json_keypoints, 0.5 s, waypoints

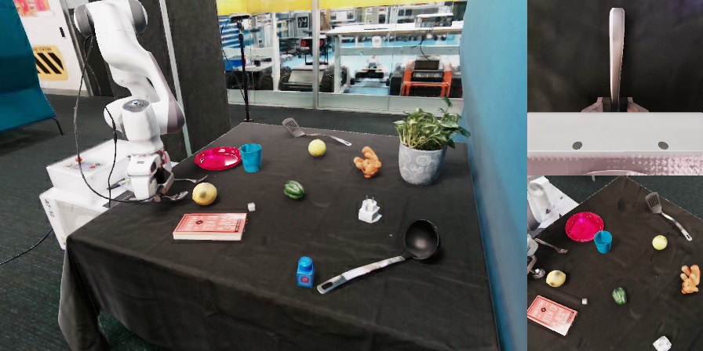R 317 -284 35, 0 1 -100, -38 93 0, 10. Camera 1011 -907 527, -42 78 -46, 90 44 -7
{"arm": {"points": [316.3, -284.6, 154.8, 322.3, -297.7, 34.7, 311.0, -270.2, 34.8]}}

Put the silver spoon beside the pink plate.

{"arm": {"points": [310.0, -282.9, 172.2, 313.7, -291.9, 52.2, 306.4, -273.3, 52.3]}}
